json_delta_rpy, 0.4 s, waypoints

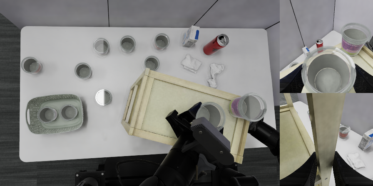R 321 -168 274, 63 65 -42, 72 -69 0, 21. L 282 -10 502, 57 -64 -52, -75 -66 0, 64. Camera 307 189 935, 8 -11 -99, -2 -99 11

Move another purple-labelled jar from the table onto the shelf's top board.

{"right": {"position": {"x": -0.2, "y": 0.0, "z": 0.0}, "grip": 0.16}, "left": {"position": {"x": 27.7, "y": -31.1, "z": -21.8}, "rotation": {"roll": 1.2, "pitch": 1.1, "yaw": 0.5}, "grip": 0.53}}
